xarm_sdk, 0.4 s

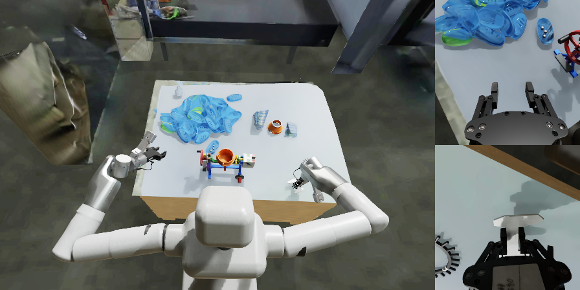R 347 -419 44, -1 0 -100, -44 90 1, 15. L 437 317 235, 67 -38 -64, -50 -87 0, 39. Camera -122 19 1243, 51 1 -86, 3 -100 1
right.set_servo_cartesian([346.9, -419.1, 43.6, 179.7, -0.2, -154.0])
right.set_gripper_position(183)
left.set_servo_cartesian([436.7, 316.7, 235.5, 179.9, -50.3, -29.7])
left.set_gripper_position(480)

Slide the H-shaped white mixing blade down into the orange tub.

right.set_servo_cartesian([347.7, -415.5, 55.2, 171.9, 8.5, -153.1])
right.set_gripper_position(0)
left.set_servo_cartesian([441.5, 294.3, 250.7, 185.0, -52.6, -43.3])
left.set_gripper_position(416)
